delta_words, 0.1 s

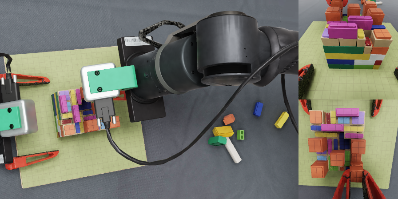R 219 633 100, -21 98 -3, -18 -1 98, 14. L 130 695 60, 93 34 15, 16 0 -99, 98. Camera 704, 39 91 12, 92 -39 0

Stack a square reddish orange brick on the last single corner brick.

R left 1 down 2 close 14 L left 2 down 7 near 2 tipleft 1
